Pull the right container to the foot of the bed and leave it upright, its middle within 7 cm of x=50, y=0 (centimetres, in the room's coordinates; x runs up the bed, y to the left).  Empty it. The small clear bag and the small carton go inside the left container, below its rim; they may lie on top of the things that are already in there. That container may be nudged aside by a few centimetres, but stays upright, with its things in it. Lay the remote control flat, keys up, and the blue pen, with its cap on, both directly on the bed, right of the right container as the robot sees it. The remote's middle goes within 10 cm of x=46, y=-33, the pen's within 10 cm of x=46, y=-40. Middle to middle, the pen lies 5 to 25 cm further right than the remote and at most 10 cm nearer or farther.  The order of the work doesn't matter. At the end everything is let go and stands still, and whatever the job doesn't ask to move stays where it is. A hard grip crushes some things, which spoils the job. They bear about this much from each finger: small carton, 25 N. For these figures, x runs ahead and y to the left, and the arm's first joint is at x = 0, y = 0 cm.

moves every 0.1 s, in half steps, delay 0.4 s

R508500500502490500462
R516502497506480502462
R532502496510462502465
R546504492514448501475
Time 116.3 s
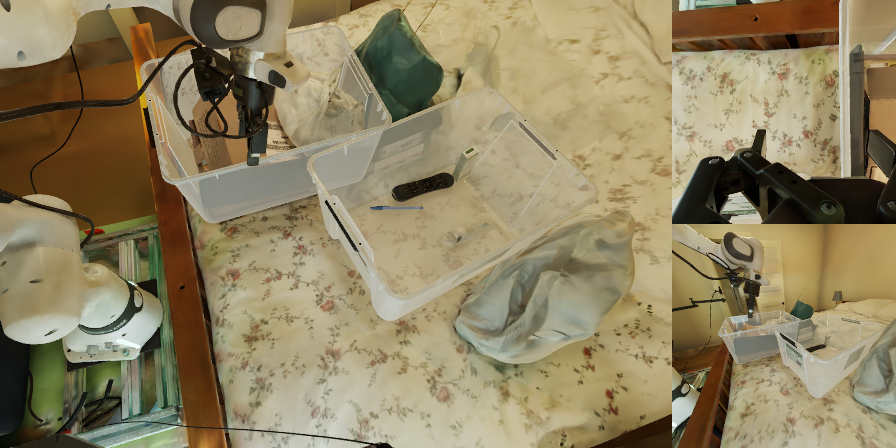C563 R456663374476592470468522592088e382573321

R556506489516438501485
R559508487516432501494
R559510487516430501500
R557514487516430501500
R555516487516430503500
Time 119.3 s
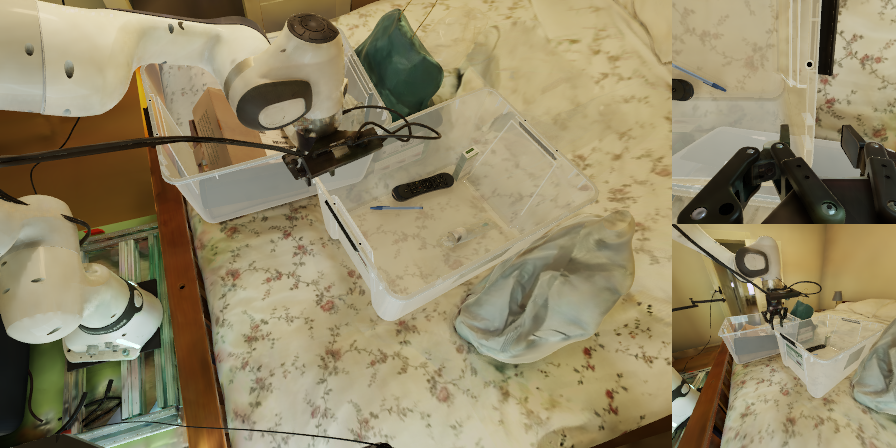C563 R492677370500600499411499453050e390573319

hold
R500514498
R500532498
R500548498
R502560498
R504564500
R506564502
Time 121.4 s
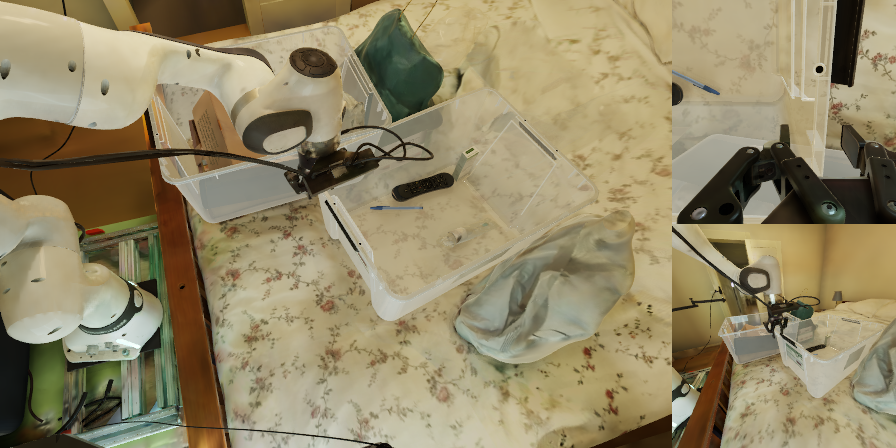C563 R492690370500600500411500454050e395574321

R498500496498500500460
R498500496498500500460
R498500496498500500463
R498500498498500500472
R498500498500500500481
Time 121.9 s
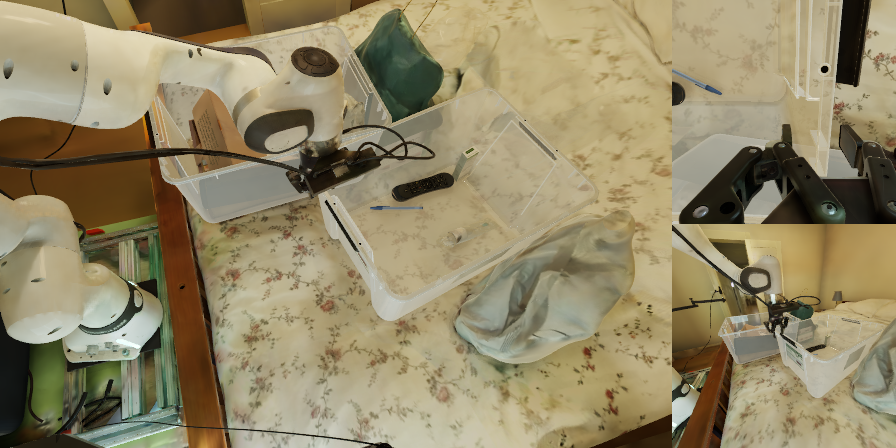C563 R492690370500600500411500453042e395574321

R500498498500500500487
R500498498500500500487
R500498498500500500487
hold
hold
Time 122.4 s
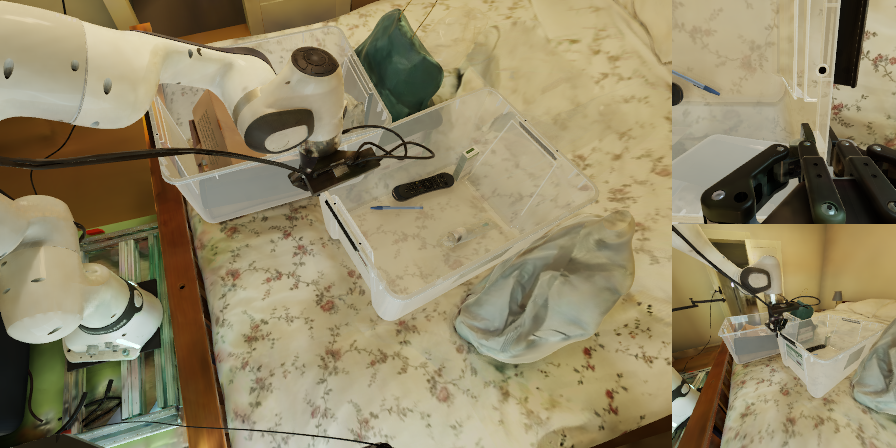C563 R492690370500600500412500453013e395574321

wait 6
R507500482
R514498463
R519498445
R525498431
R506492422
R488488416
R458484422
R428478425
R402476431498506504490
R385472436498506504490
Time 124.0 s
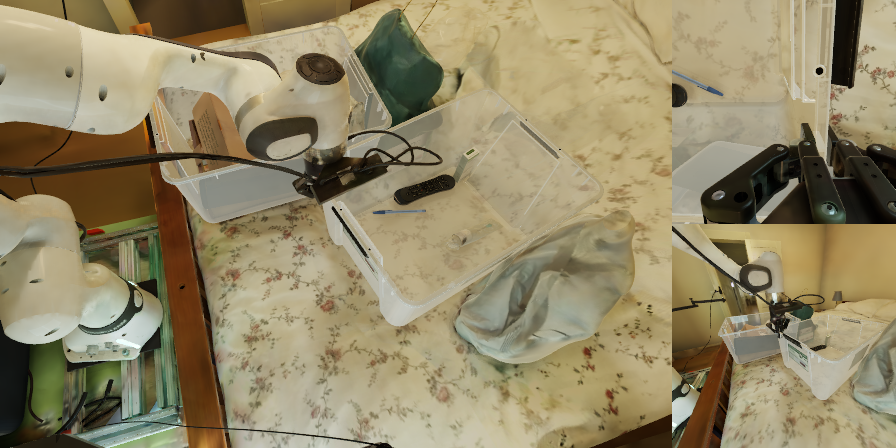C563 R495689364501600500412501452013e394574320

R397476447498506504490
R391476451500508504490
R388480453500508504490
R404484461500508502490
R396484461500510502490
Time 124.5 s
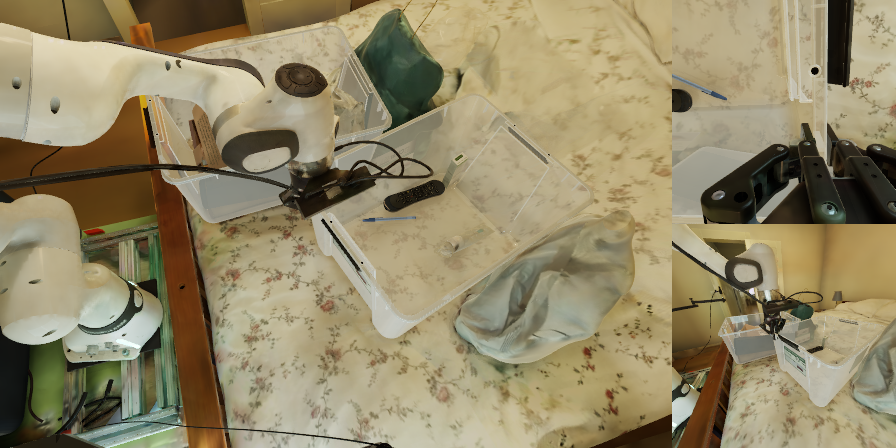C563 R488685355501600500412501452013e384573316

R390484463502510502490
R404486469502512502490
R398484471502512502490
R393484473504512500490
R405488479504510502490
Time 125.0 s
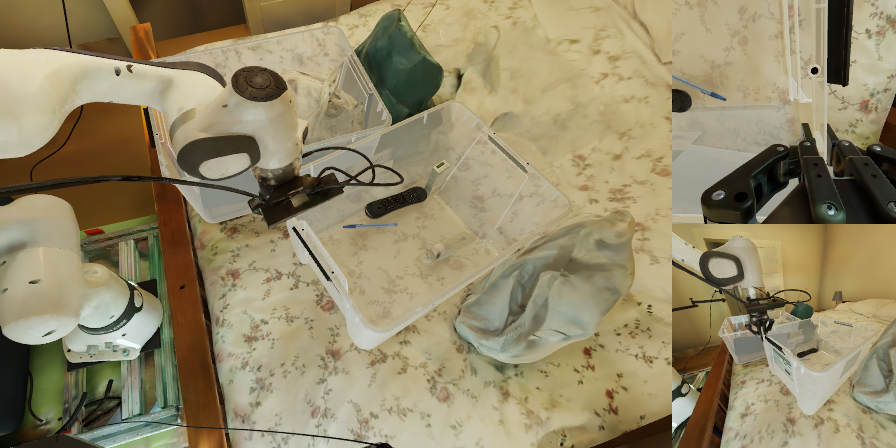C563 R474683349500600499412500452013e369573311

R391494479504510502490
R383498482504510504490
R395502487504510504490
R397502491504508504490
R404502495504508502490
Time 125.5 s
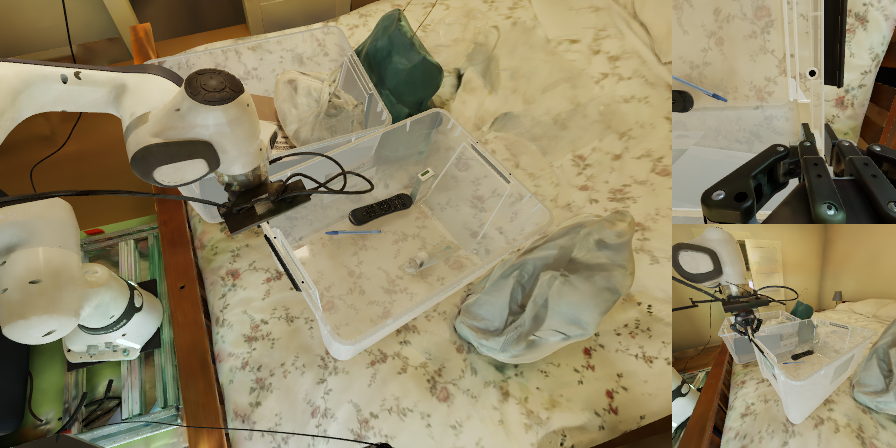C563 R462679344501600498411500454013e354577305

R410502498504506504490
R416504502506504504490
R430506505506504504490
R436508507506504504490
R440508509506502504490
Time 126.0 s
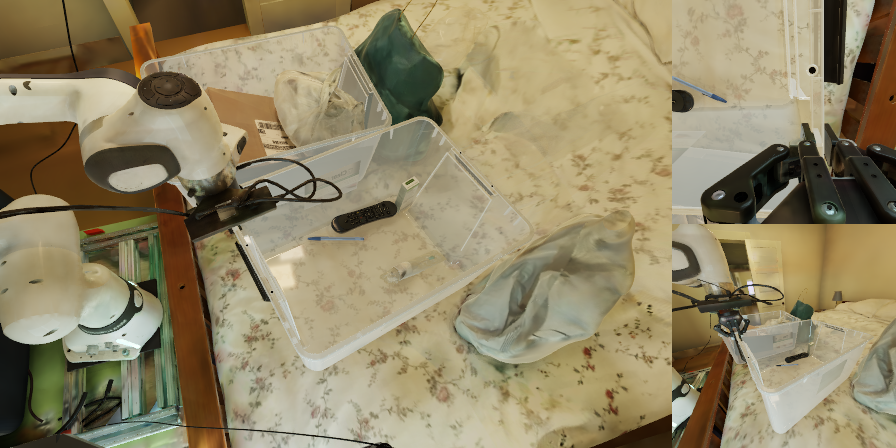C563 R450677340501600497410500456013e340584300

R442508511506502504490
R444508511506502506490
R445508513506502506490
R445506513506502506490
R449508515506502506490
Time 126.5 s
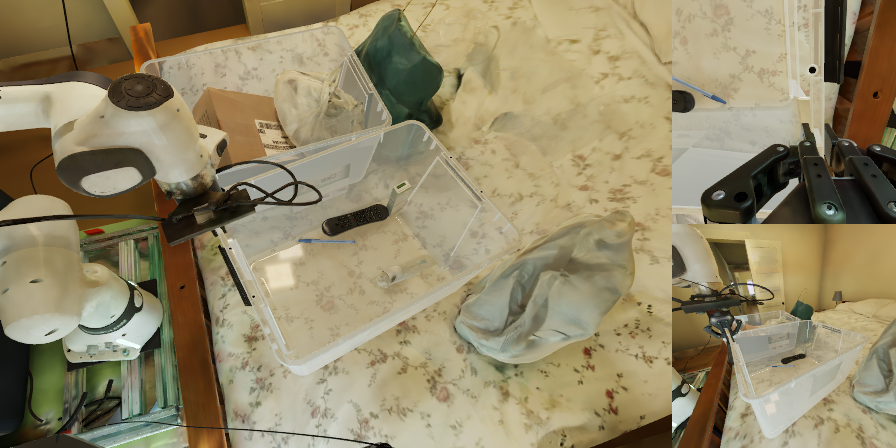C563 R443677339502600497410501457013e332590296

R455508514506502506490
R461508516506502506490
R465508518506502506490
R467508518506502506490
R467508518506502506490
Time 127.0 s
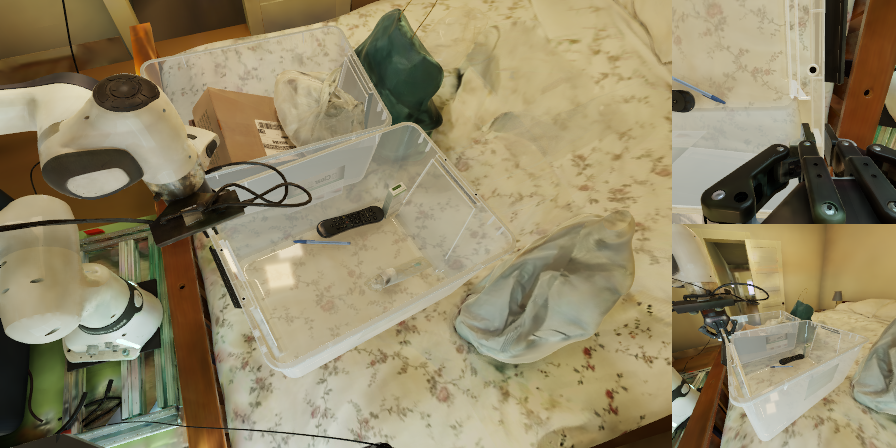C563 R440676338502600497410501457013e328594295

R469508516506500506490
R473508515506500506490
R479508513506500506490
R486506509
R494504504
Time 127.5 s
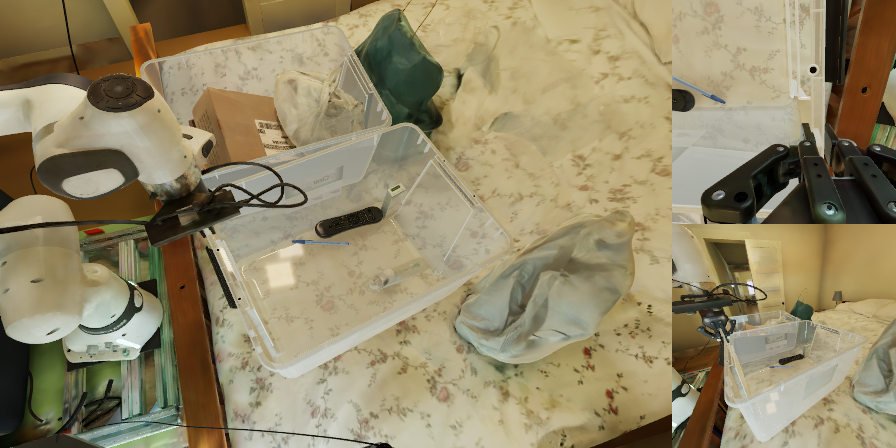C563 R438676338503600497409501458013e327595294

R498504502
hold
hold
hold
hold
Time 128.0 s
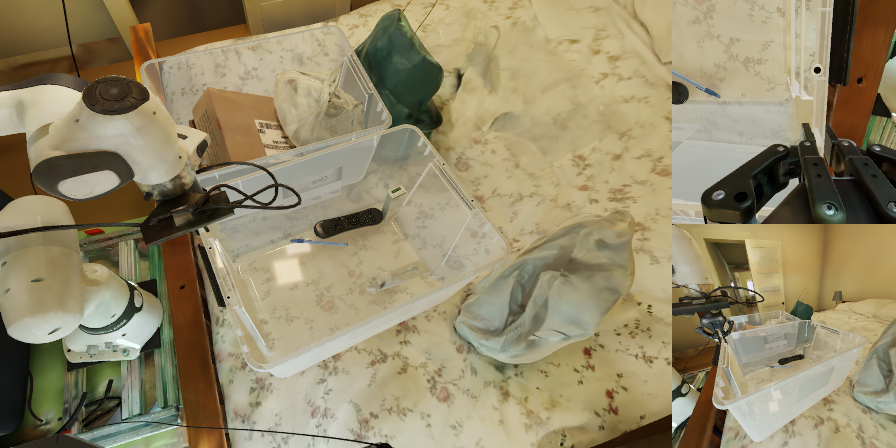C563 R435677340501600499409500458013e325597292

hold
hold
hold
R502502500500500500540
R502502500500500500540
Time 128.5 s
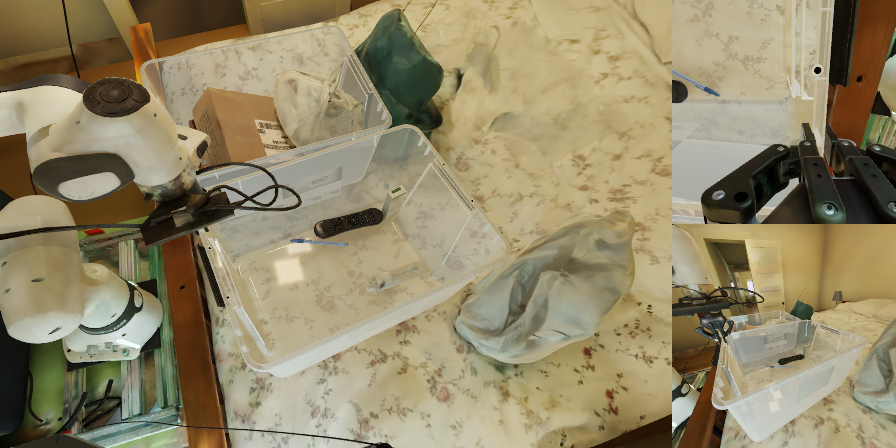C563 R435677340500600500409500458013e325597291

R502502500500500500540
R506500498498498498539
R508496498498498498530
R512490499498498496521
R512488499498500496512
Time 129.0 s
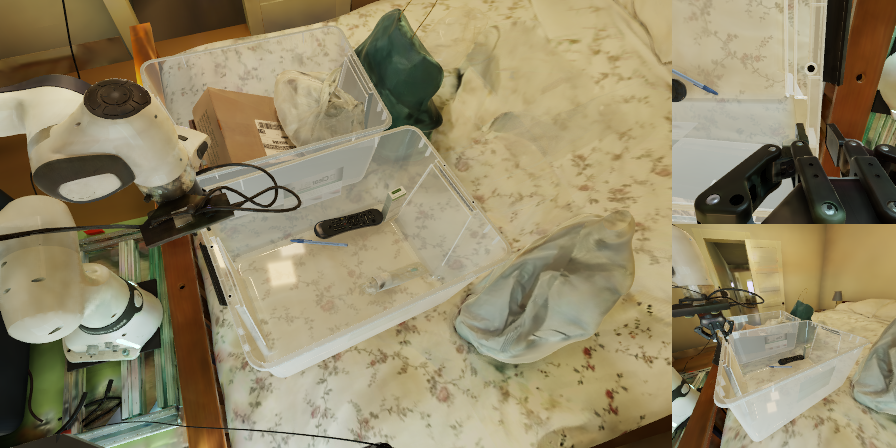C563 R434678340499600501409500458028e326597291

R512488499
R512490499
R510492498
R508496498
R506500496
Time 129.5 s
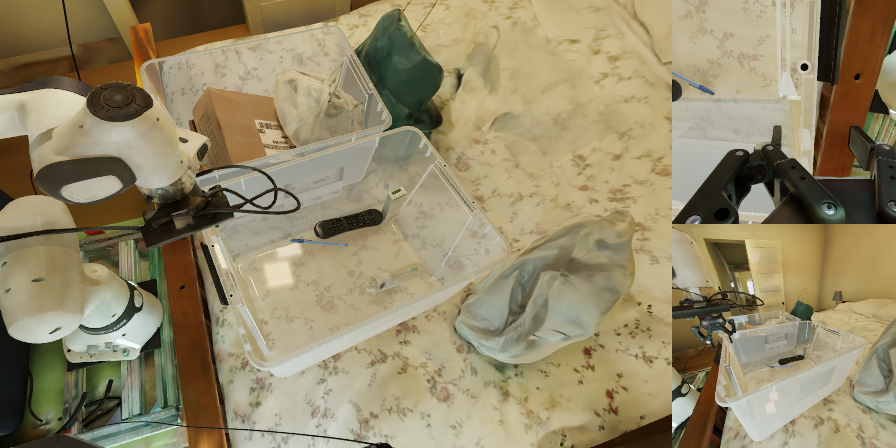C563 R434679340498600501409499458062e326597291

R504502496
R504502496
R504502498
R504500498
hold
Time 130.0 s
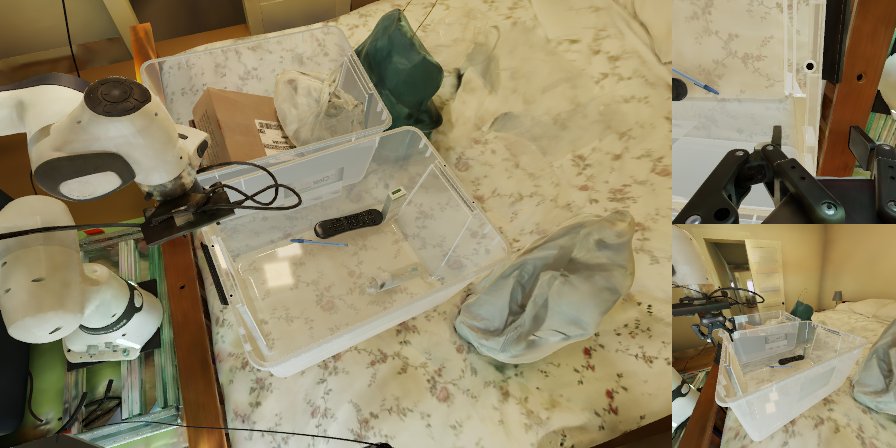C563 R435677340499600500409500458062e326597291

R504476500
R504452500
R518426507500508502500
R527410511500514506500
R561436527499532512500
R592468540497546518500
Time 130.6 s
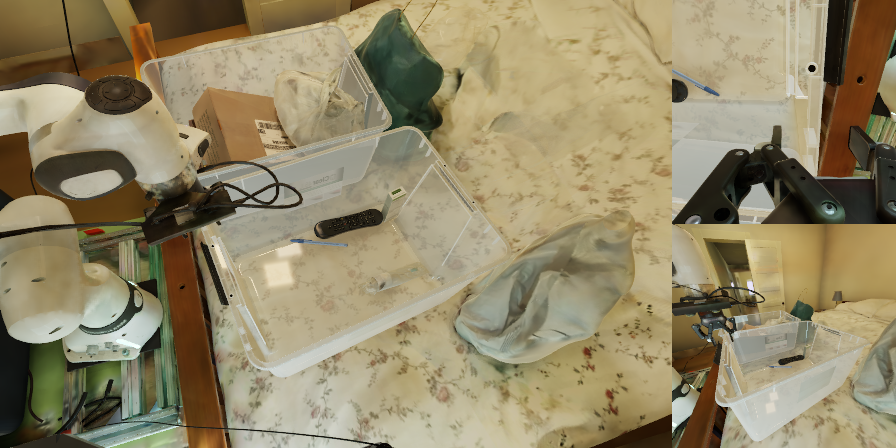C563 R435676340500600500409500458062e327596292

R615514550495556524500
R631546562495560526500
R638568569497564526500
R638578571499564526500
R636580571501566524500
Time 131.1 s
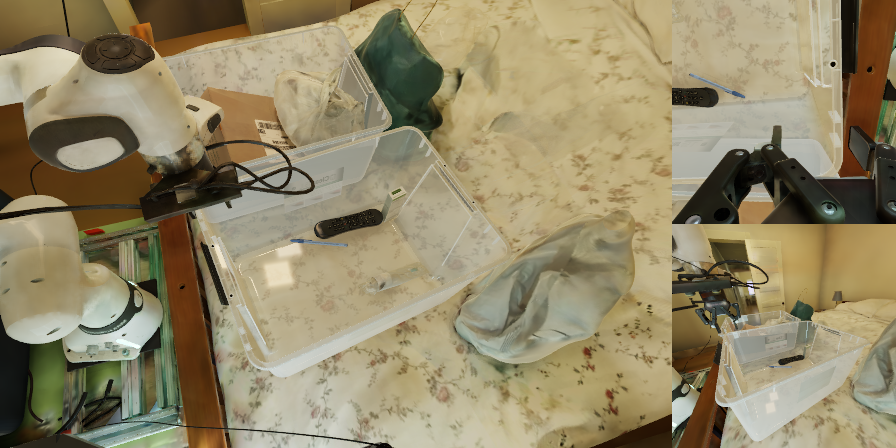C563 R445664344502600500404502471062e334589297

R636578569503566524500
R631578568503566522500
R631580568501566520500
R627584568501566520500
R623588568501568520500
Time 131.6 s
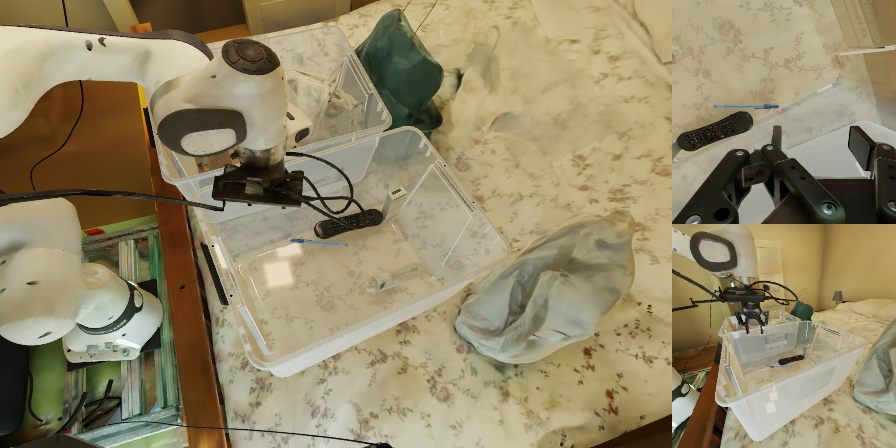C563 R466674352491600498401492505062e364574311

R617592566501572520500
R613596563501574520500
R607600561501576520500
R605604559501576520500
R599610555501576520500
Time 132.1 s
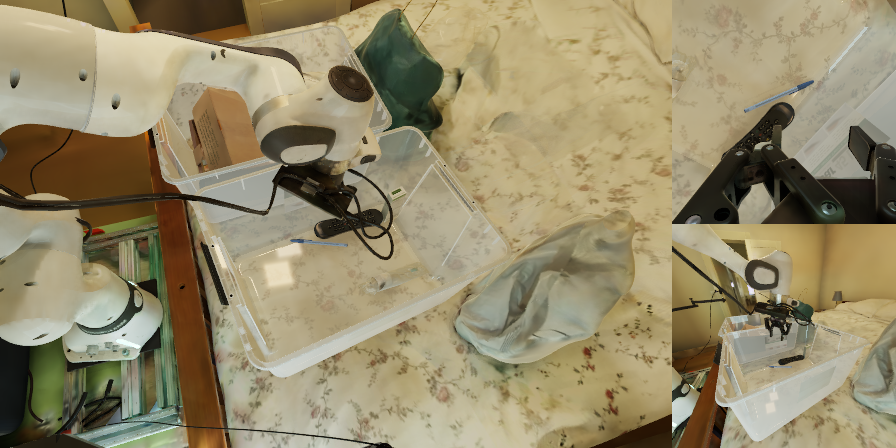C563 R492691363481598503414482548062e401576321

R593614554501576520500
R575616550501562518500
R558616549501546514500
R534600544500528508500
R518582539500516506500
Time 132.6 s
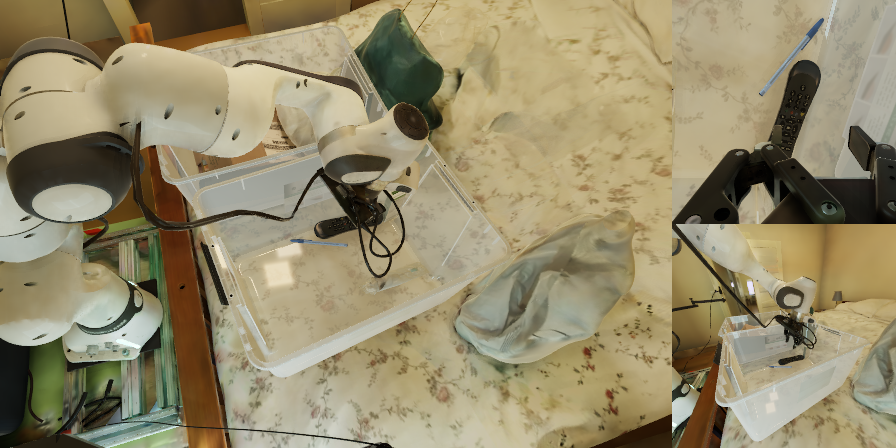C563 R508708371475596511442476578062e425588326

R506548532500510504500
R501518524502508502500
R501498516502506500500
R500490510502506500500
R496488508
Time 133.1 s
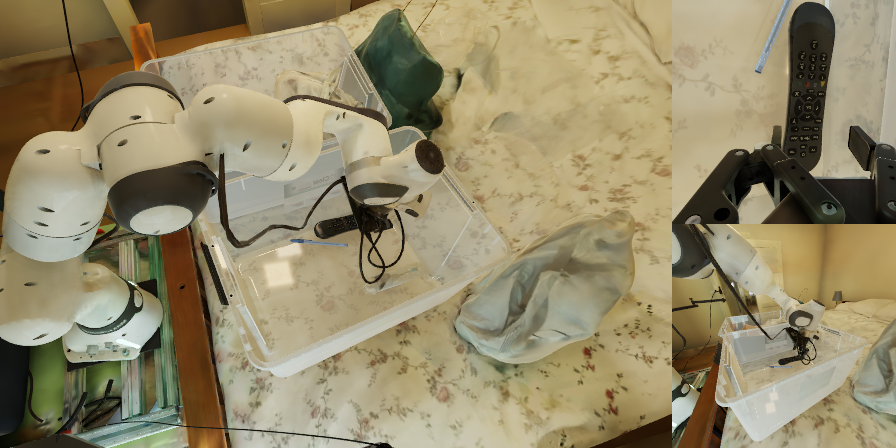C563 R518731377471594517467473590062e441603330

R494490508
R494492506
R494492502
R494494498
R496494496
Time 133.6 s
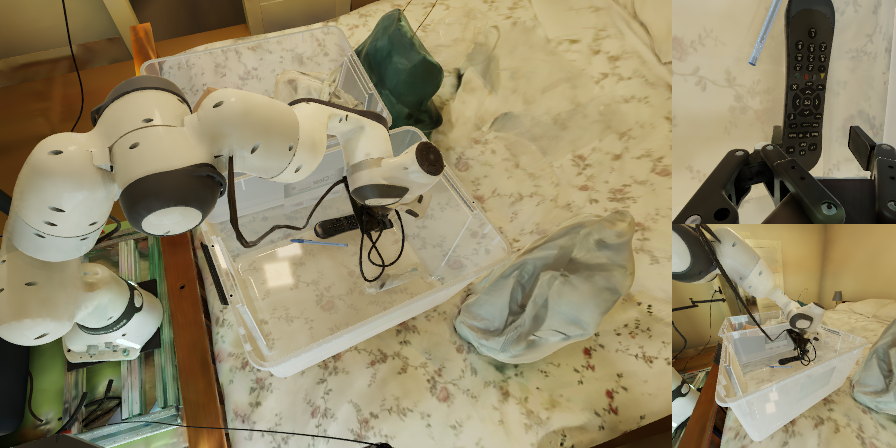C563 R519733379472594519468473591062e443606331

R494494496
R494496496
R492498496
R492500496
R492500496
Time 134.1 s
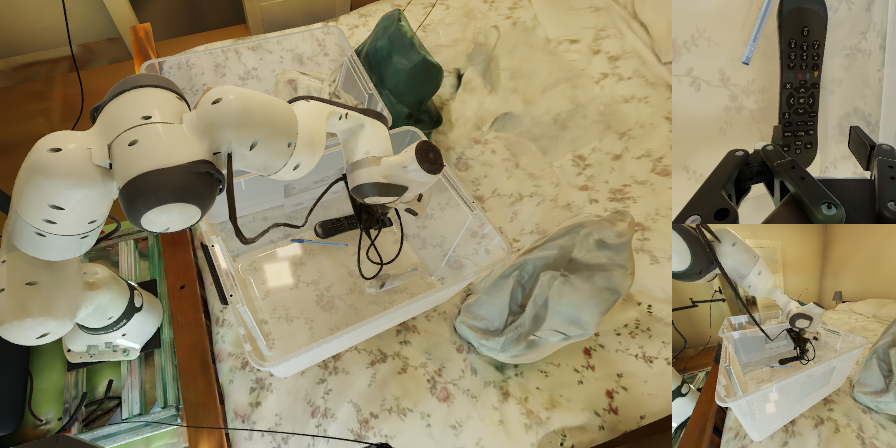C563 R519733380472594519470472591062e443605332

R496500498
hold
hold
hold
R506514502
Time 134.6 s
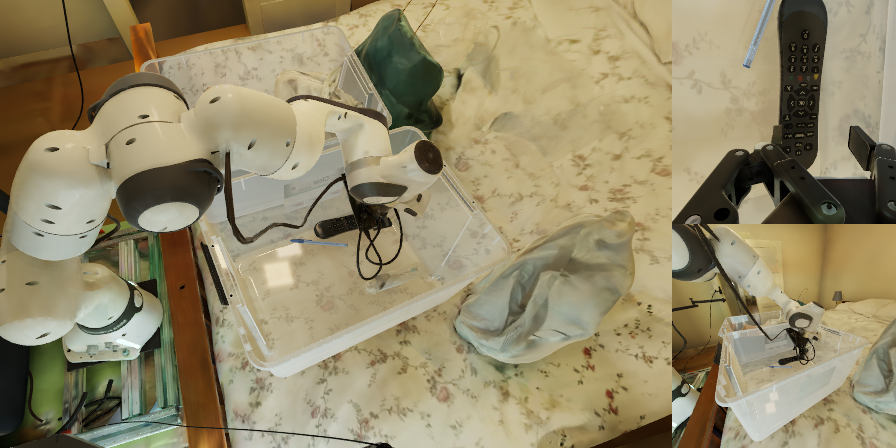C563 R519733380472594519470473591062e442605332

R512526503
R512540505
R512554507
R514564509
R517568511
R517568513
R519564515
R521548515
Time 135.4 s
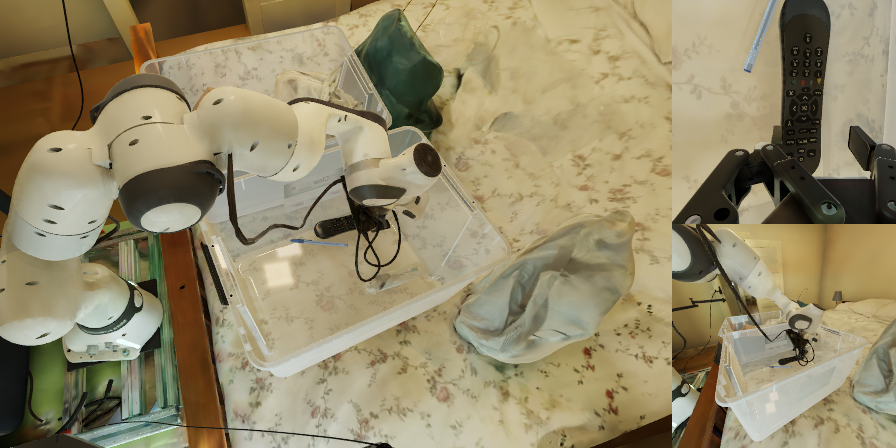C563 R517735379471594519470473591062e443606332

R523534515
R525522513
R523518513
R519516511
R512514509
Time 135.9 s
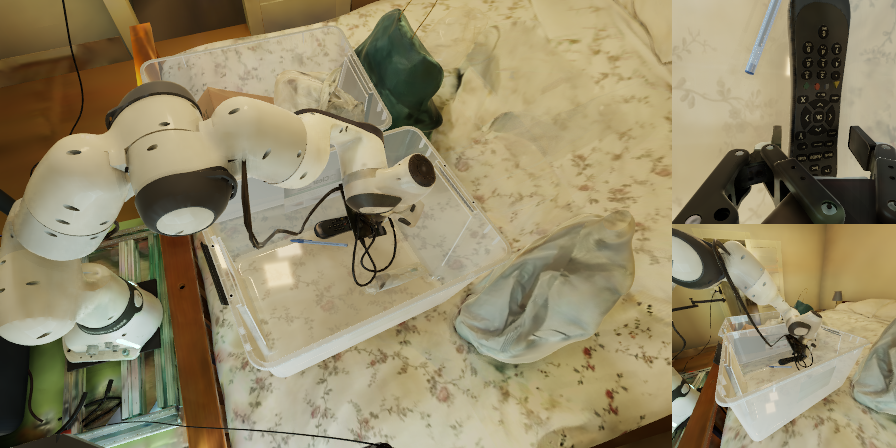C563 R516744379470594518471473592062e445610333

R506510506
R502504502
hold
R498496498
R496496498
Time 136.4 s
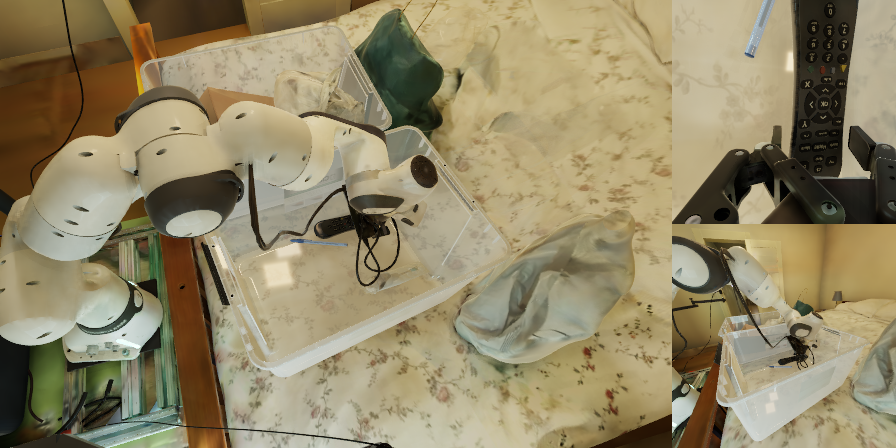C563 R519746381472594519470473592062e447612333

R496496496
R496496496
R496496496
R496496496
R496496496
R496496496
R496496496
R496496496
R496496496
R496498498
R496498498
R496498498
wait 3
R502500500500500500460
R502500500500500500460
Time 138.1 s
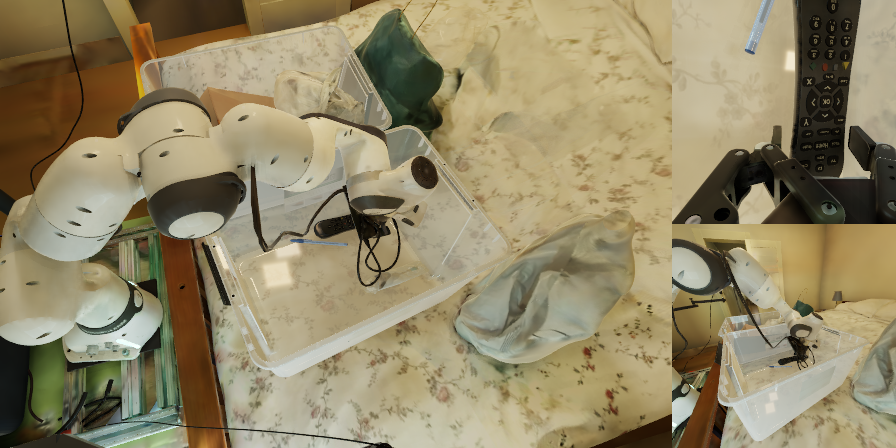C563 R519746381472594519470472591062e447613333

R502500500500500500460
R502500500500500500460
R502500500500500500460
R502500500500500500460
hold
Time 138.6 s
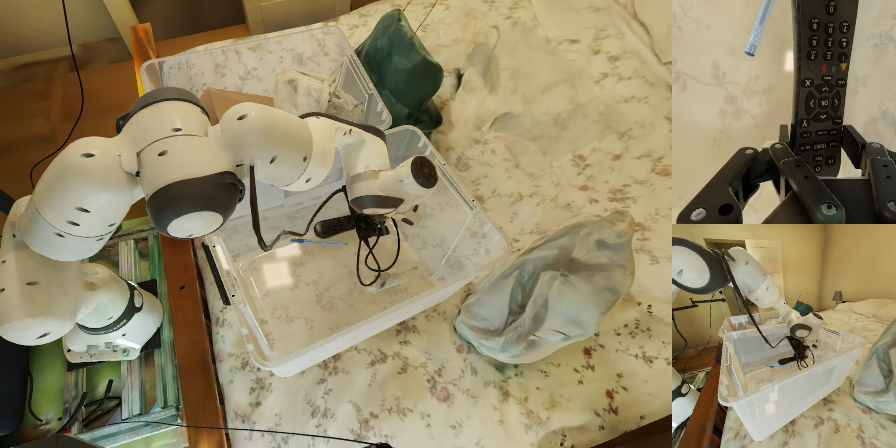C563 R519746381472594519470472591052e447613333

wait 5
R504480494
R504458490
R505428482
R503404478
R499400476
R495406476
R489436483
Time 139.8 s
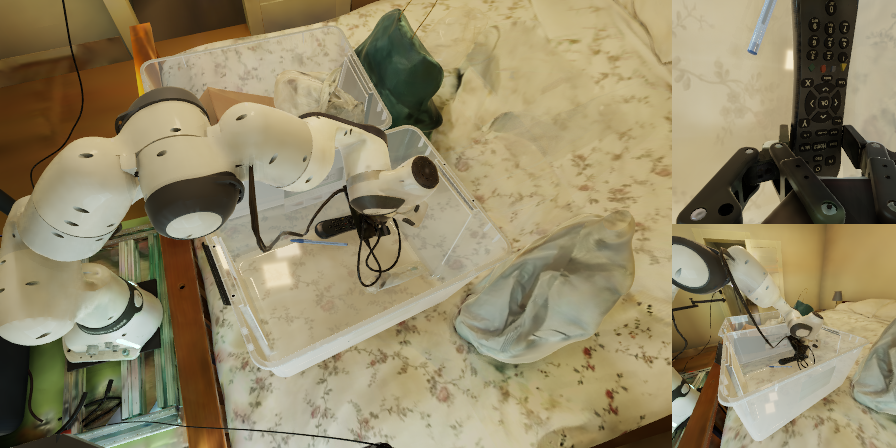C563 R520744380472594519470472591051e447612333

R481464489
R480486493496500506490
R480496495496500506490
R484498497
R486496497
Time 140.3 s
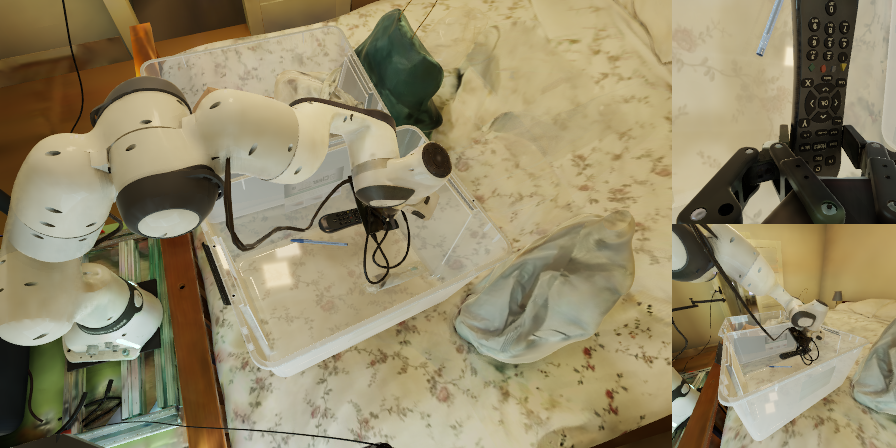C563 R523730377474594520470472591051e443605330

R490494498
R494494500
R498494500
R500496500
hold
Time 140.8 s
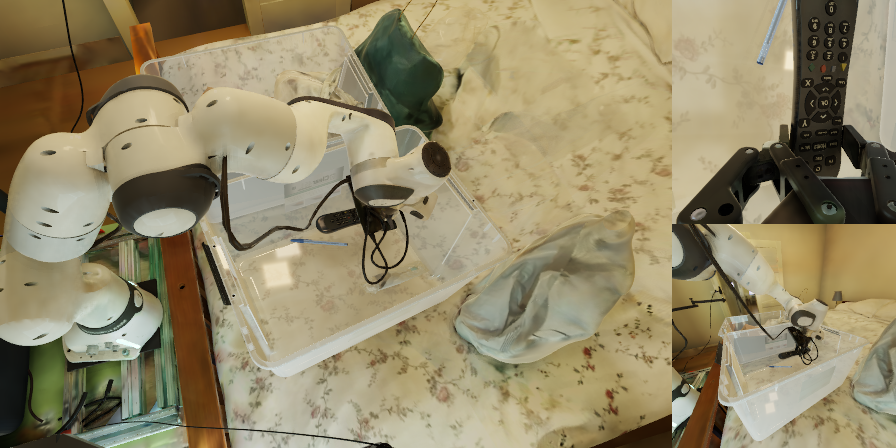C563 R521729377472594520470472591051e442604330

hold
hold
hold
hold
hold
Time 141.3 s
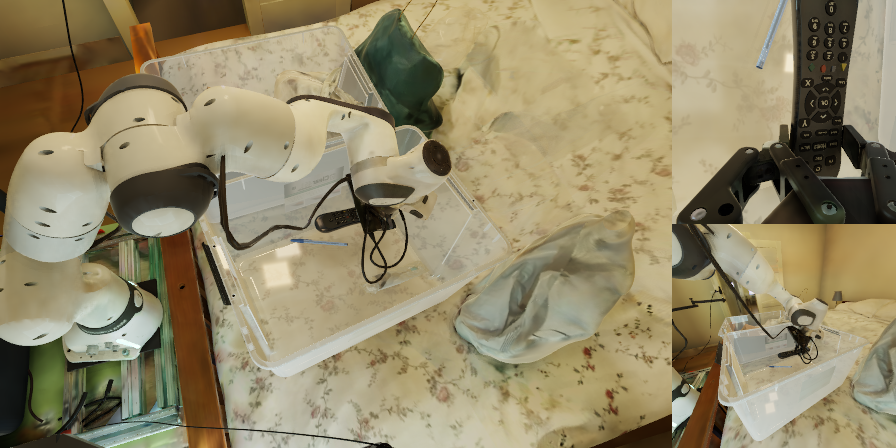C563 R520728376471594519470472591051e442604330

hold
hold
R500502500500498500460
R500502500500498500460
R500502500500498500466
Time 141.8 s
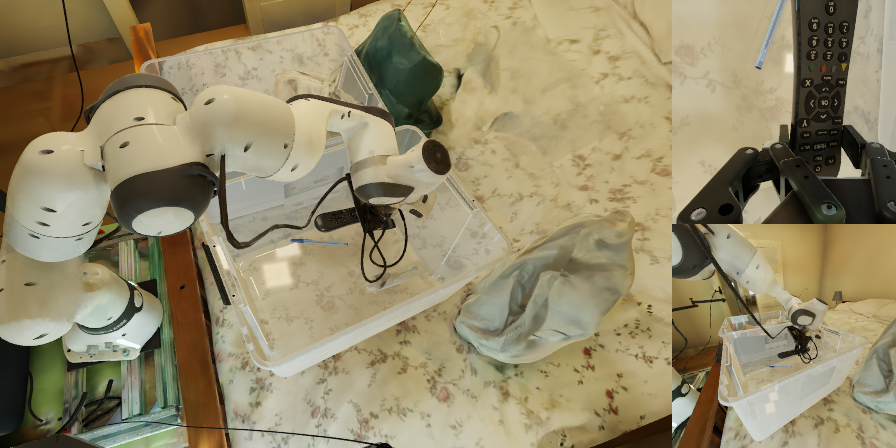C563 R520728377471594519470472591051e442604330

R500502500500500500474
R500502500502500500481
R500502500502500500491
hold
hold
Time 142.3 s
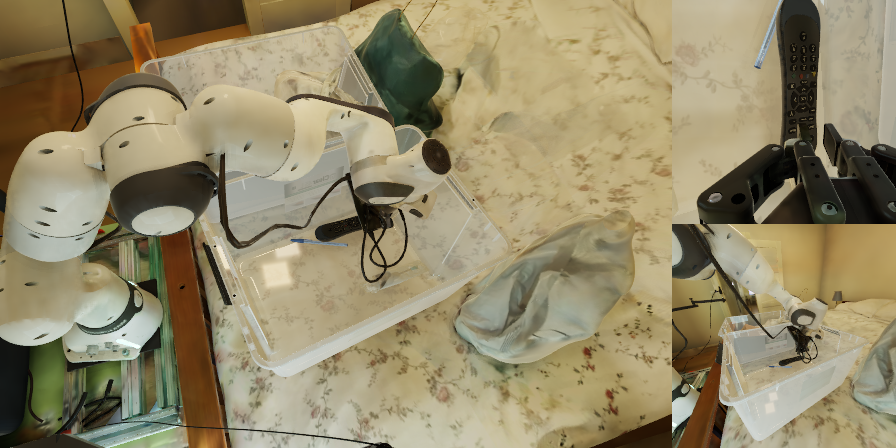C563 R520728377471594519470473591014e442604330

hold
R500502500502500500540
R500502500502500500540
R500502500502500500540
R500502502502500500540
R502500502502500500540
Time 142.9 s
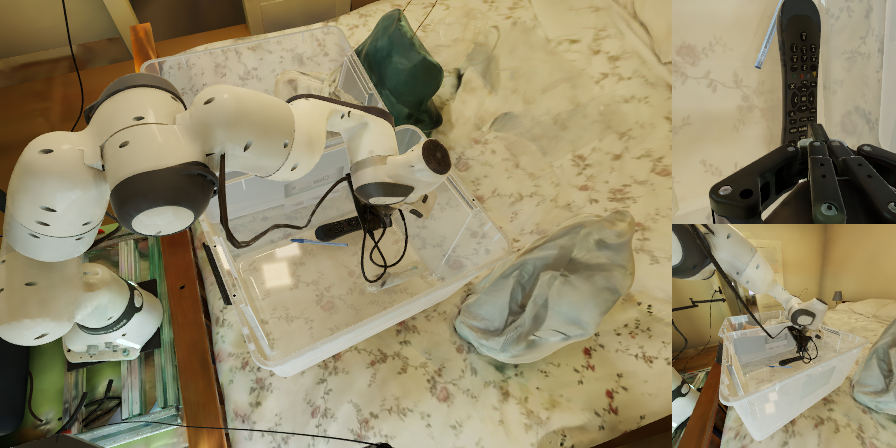C563 R520728377471594519470473592002e442604330

R502500502502500500532
R502500502502500500523
R502500502502500500514
R502500502502500500506
hold
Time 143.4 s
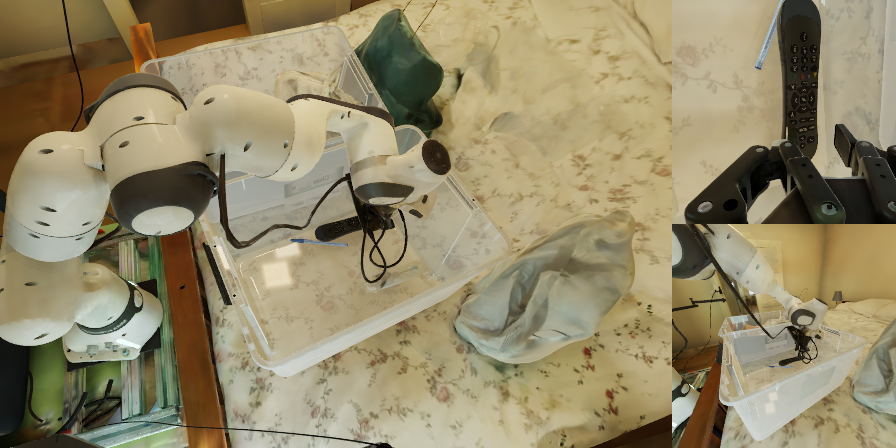C563 R520729376471594519470473592039e442604330

R500500504
R500500504
hold
hold
hold
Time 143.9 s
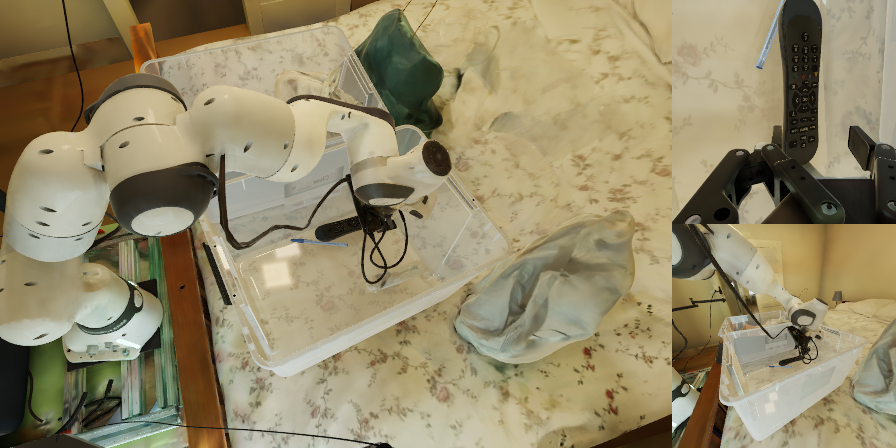C563 R520728376471594519470472591062e442604330

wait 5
R494522504500494498500
R484542507500490498500
R482558509498490498500
R484568507498492498500
R490570504498494498500
R496568502
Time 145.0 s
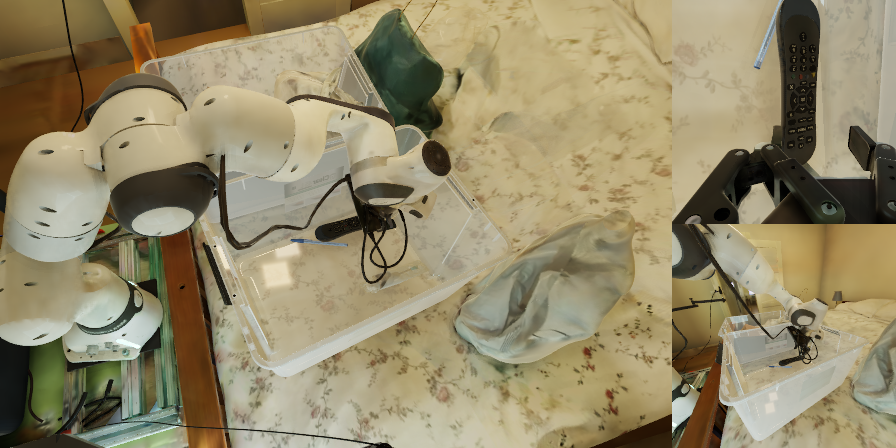C563 R520729377471594519469472591062e442604330

R500564502
R500562504
R504544504
R506528502
R508514502
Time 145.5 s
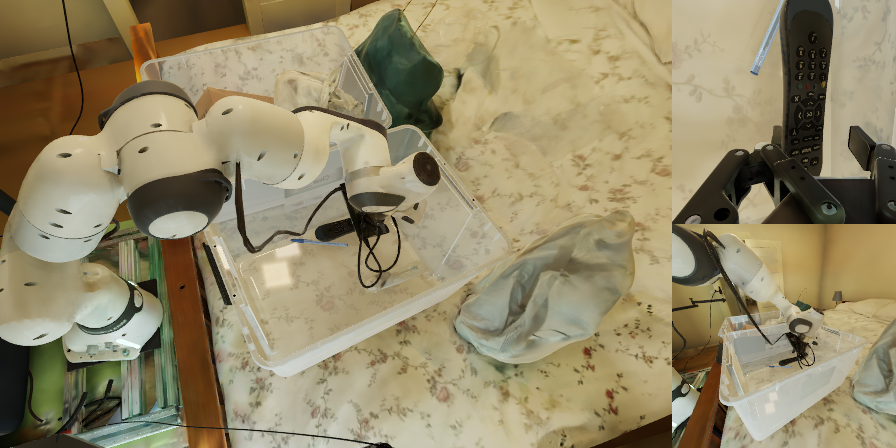C563 R516740378469593519467470590062e445608331

R510506502
R510504502
R510504502
R508504502
R506504500
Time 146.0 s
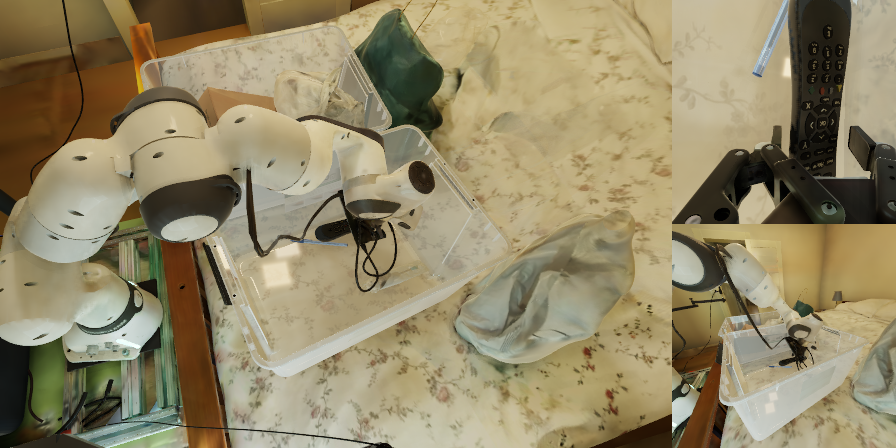C563 R515746378469593519467470589062e447611331

R504504498
R504506496
R504504494
R504504496
hold
